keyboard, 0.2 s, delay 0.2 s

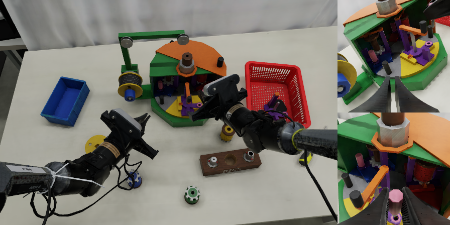R 87 574 399, -42 46 78, 89 4 46, 12. L -74 577 322, 48 35 81, 79 24 -57, 0. Camera 716, -2 86 51, 100 2 0

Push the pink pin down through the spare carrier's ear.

R> f15 x7
